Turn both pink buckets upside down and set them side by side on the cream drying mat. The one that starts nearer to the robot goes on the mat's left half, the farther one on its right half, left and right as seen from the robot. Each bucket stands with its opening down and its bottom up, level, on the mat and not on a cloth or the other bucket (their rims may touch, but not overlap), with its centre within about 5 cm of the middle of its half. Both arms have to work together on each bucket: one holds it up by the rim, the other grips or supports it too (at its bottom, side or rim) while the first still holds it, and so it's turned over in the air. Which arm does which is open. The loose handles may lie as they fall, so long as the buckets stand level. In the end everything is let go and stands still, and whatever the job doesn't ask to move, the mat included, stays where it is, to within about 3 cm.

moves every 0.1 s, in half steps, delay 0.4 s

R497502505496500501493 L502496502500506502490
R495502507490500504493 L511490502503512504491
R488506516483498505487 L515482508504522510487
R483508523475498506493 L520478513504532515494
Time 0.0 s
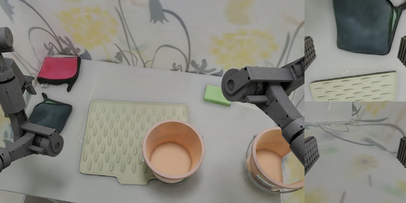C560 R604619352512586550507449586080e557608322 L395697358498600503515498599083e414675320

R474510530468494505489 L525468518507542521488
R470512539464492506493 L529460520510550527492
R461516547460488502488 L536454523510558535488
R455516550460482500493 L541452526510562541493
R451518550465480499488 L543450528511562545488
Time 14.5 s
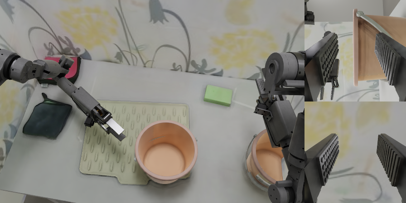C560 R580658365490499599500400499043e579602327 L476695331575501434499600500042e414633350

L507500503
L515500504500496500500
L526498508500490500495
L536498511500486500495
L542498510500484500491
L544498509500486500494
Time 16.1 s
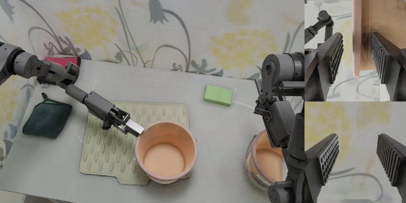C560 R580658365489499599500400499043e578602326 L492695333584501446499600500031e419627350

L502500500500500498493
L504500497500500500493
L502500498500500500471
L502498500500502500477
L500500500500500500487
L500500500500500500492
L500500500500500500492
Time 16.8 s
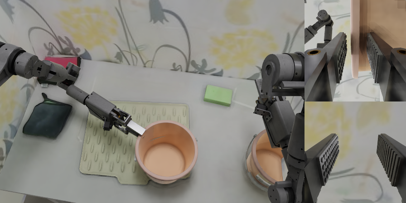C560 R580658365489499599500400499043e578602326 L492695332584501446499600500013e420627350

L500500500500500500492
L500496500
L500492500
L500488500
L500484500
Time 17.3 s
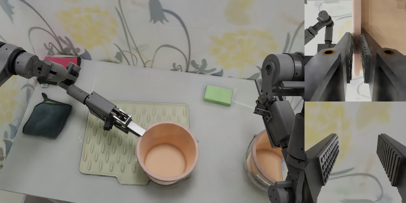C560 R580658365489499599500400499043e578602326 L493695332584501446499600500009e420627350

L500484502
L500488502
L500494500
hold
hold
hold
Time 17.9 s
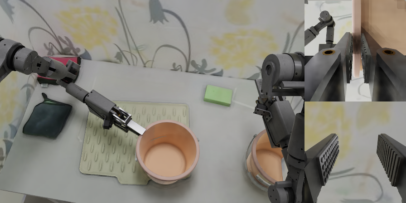C560 R580658365489499599500400499043e578602326 L493692332584501446498600500009e420624350

hold
L499496504500498498492e500498500
L490486512496490499492e500490502
L480476525494478499492e501476506
L471468545494468499492e501466508
L465464562496462501492e499460508
L459466573501458504492e499458508
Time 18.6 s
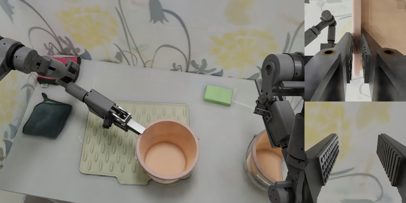C560 R580658365489499599500400499043e578602326 L492690333586500449500600499009e421622351

L457468576505458503492e499460506
L462474565507464503492e499470504
L474486541505476503492e500480502
L490494516502492502492e500492500
hold
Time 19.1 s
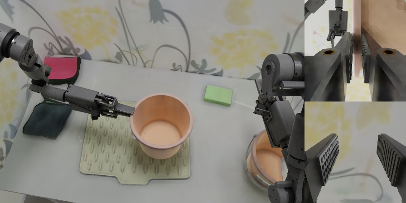C560 R580658365489499599500400499043e578602326 L482681349598499481500600498009e421614353

hold
hold
hold
R489504498500496500500
R479508495500492500500
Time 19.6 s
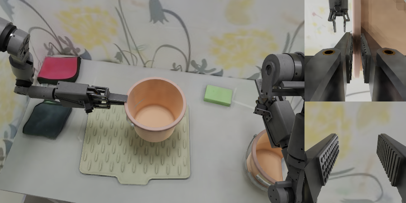C560 R580658365489499599500400499043e577603326 L479679354600501491499600500009e420611353

R458514490498486500500
R443520487500480500500
R422526478500472500500
R408534470500466500500
R400536459500462500500
R399538453500462498500
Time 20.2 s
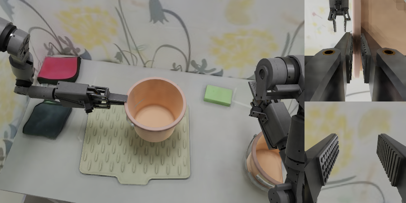C560 R572660363480499598501400499043e573606326 L479679354600501491499600500009e420611353

R402540445498462498500e472540488
R406538440498462500500e486536490
R417534438500464500500
R421534434500464500500
R436530441500470500500e497526494
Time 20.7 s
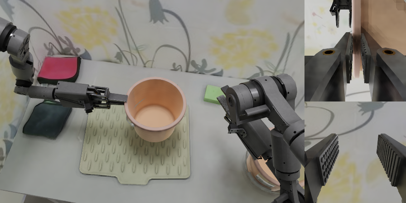C560 R545669351447499585500400500043e561617323 L479679354600501491499600500009e420611353

R449526449500476500500e516514501
R473514470500486500500
R480510479500490500500
R490504489e517496505
R497502496e522494509
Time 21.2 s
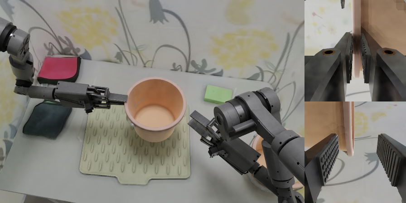C560 R527677336425499566501400499043e558624320 L479679354600501491499600500009e420611353

R503498504
hold
hold
R497502505500500500496
R491502509
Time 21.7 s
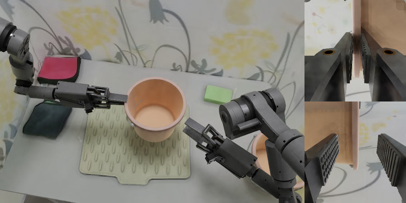C560 R525678333422499563500400500043e561625321 L479679354600501491499600500009e420611353

R484500517500500500489e532476513
R479500520500500500493e543470516
R484496525500502502494
R481500521
R484498513e528484508
R489498508e538486510
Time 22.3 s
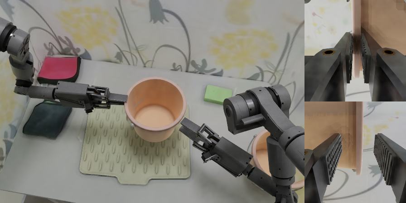C560 R522679336422500563500400500031e564622322 L479679354600501491499600500009e420611353

R501496508502502500469
R501498504502500500469
R498500500500500500481
R500500500500500500492
R500500500500500500492
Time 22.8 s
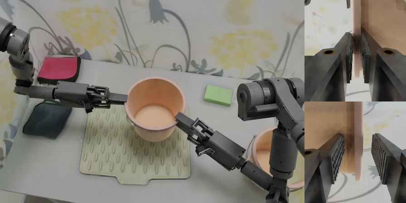C560 R518679339422500563500400500020e570619324 L479679355600501492499600500009e420611353

R500498500500500500492
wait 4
R501494506506500497492 L501494504506500497492
R502488510511500494492 L501488508514500496492
R501472516527500490492 L502474516527500490492
R502460524540500486492e521484507 L503462522540500484492
R500448524555500477492e523478506 L500448524555500477492
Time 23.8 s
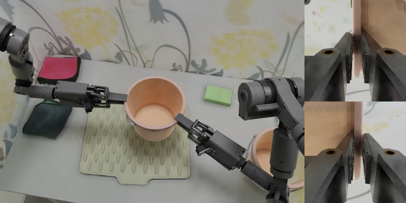C560 R519678340422499563499400498009e570618324 L479679355600500492500600501009e420611353

R500434526567500473492 L499436522567500473492
R495430517576500470492 L494434515576500470492
R489432510584500467492e492476501 L491436507584500467492
R486442498584500467492e500480502 L488446498586500466492
R485448494584500467492 L485454492584500467492
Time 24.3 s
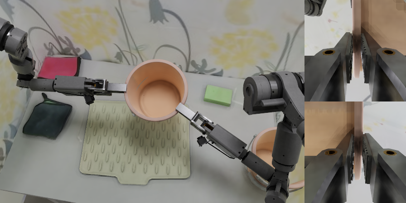C560 R519667345421487560483411458009e571614325 L479667361599488489516589543009e419611354

R479464483584500467492 L481470483584502467492
R478476475586500466492e492488499 L478482475586502466492
R476494465584498467492e504490501 L477498467586500466492
R478504463582500467492 L478510461584500469492
R475522455584500467492 L478528453584500469492
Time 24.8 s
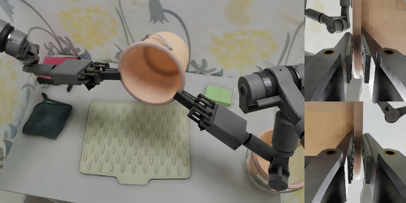C560 R515652344414471542463478410009e567609325 L476652360592472471535522591009e419613353

R474534447584498467492e496498499 L478540449584502467492
R477548447582498465492e513494504 L480554450584502469492
R483552454582502467492 L482562452582502469492
R484558464576500470492 L486564464577502472492e522524484
R487560472570498471492e512496502 L490564473571500473492e516518487
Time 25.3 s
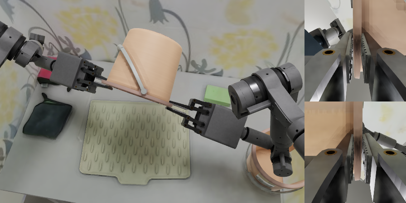C560 R508656332405476519470561427009e562608324 L469656348583478448529439574009e424619351

R494550485555500477492e532490509 L494552487557500479492
R497536496544502485492 L499546492544500485492
R497526496529500489492 L500530498529500489492
R498516498517500493492e525492506 L500520498517500493492
R500506500508500497492e530490508 L500508500508500499522
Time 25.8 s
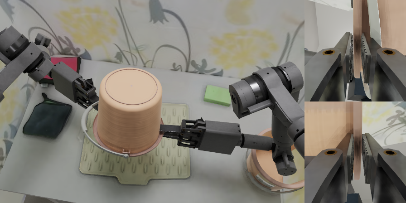C560 R505671324400495509494599485009e563608324 L466671340578496438507401515009e430626347

R503496504 L500502500500500502522e495492505
R498498500 L500502500500500500520e493492505
L500498502500500498505
hold
hold
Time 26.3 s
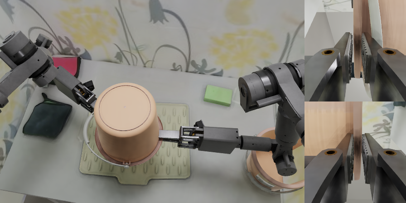C560 R505675324400499508499600501009e567607325 L466676339578502437502400500024e432628346

hold
R506500501 L498500500
R512500500 L498500502
R524500498 L495500505
R534500497e550498508 L491500507
R538502498e558496507 L489500508
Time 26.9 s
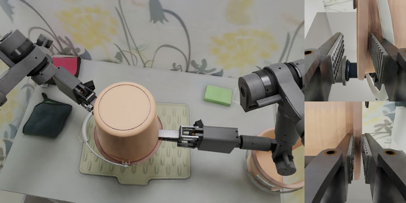C560 R505674324400499508499600501009e569606326 L466676340578501438501400500029e431627346

R539500502 L489500508
R528500500 L493500505
R518500499 L495502505e487490508
R508500499 Le489490508
hold
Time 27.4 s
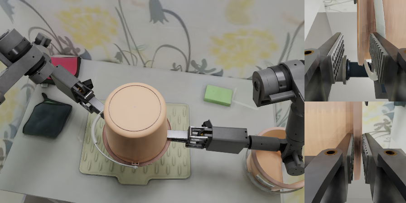C560 R513674323400499508499600500009e575606327 L464676341578501438501400499029e429627347

hold
hold
hold
hold
hold
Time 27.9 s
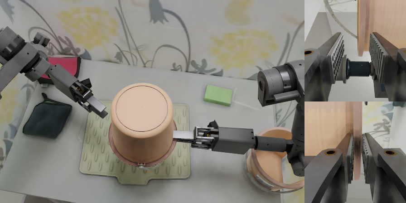C560 R515674323400499508499600500009e578607327 L463676342578501438502400500029e427627348

hold
hold
R500502500 L507494507500496500500
R500506500500502498492 L512488514500494500500
R498518498499510494492 L525478530500488500500
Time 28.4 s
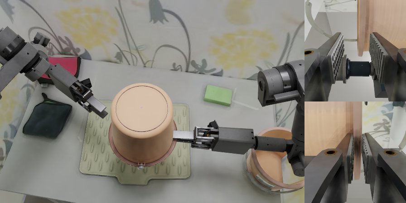C560 R515674323400499508499600501009e578607327 L463676342578501438502400500029e427626348

R495530497496518490492 L533472543500482500500
R494544491494526487492 L542458560502476500508
R494556489493532483492e512528498 L550450573502470500508
R492562487491534483492e514536496 L551446579500470500510
R490560489491534483492 L547446582500470500506
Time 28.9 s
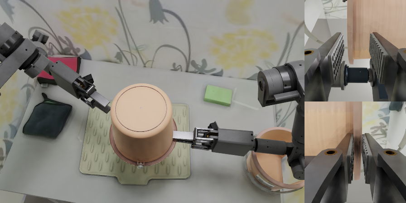C560 R515678323401503515503600500009e578609327 L468672348583501445501400500029e428621349

R479552493494528487492 L537452569502474498507
R465540499494520491492 L529460556500480498505
R451530512497510494492e487512496 L518474540500486500505
R438520518e489502498 L512482524500490500500
R435516526 L506492511
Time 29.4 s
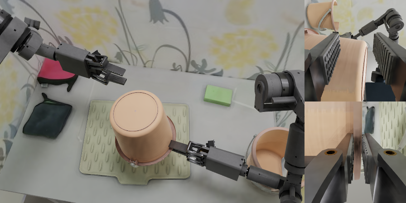C560 R513693321412520543518598491009e578616326 L480660368595502469501400499039e429608351

R436514530 L501498504
R435518524
R437524522e497516496
R443528521e510526496
R451532524
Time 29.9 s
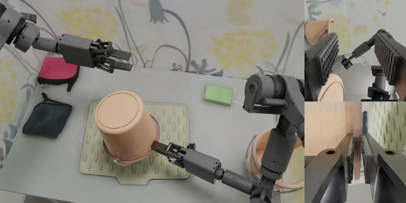C560 R498700326415523547520597489009e573619324 L483656373597501476502400500041e429603351

R457536521
R458538517
R465538512e517544491
R471538509e529548491
R484536513
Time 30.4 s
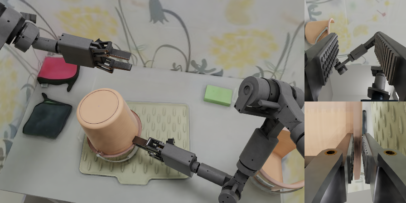C560 R483708332415523547520597490009e570624323 L483656374597501477502400500041e429603351

R485532510
R487526506
R488524504e523534490
R492518501e533532493
R499512504
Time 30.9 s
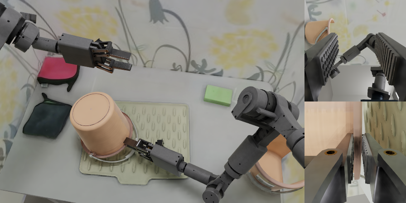C560 R477717335415523547520597490009e572634320 L483656374597501477502400500041e429603351

R499506504
hold
hold
hold
hold
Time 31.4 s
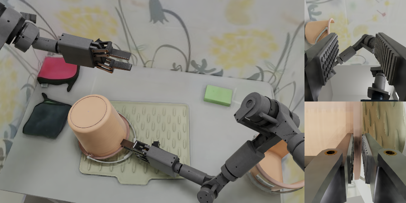C560 R474721335415523547520597489009e574639318 L483656374597501477502400500041e429603351

R500500500498502500514
R502502500498502498506
R502508498497500492506
R502512500494500487500e515484508
R502514500491500483500e516474512
R504516501489502481500
R502516500489500480500
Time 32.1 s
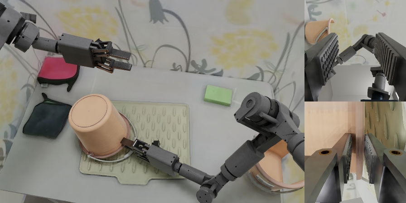C560 R475722336416525547522597488014e574637319 L483656374597501477502400500041e429603351

R502512498489500480500
R504504497491500483506e494460511
R503498495492500487505e502466510
R511488494493500491508
R517482491497500492506
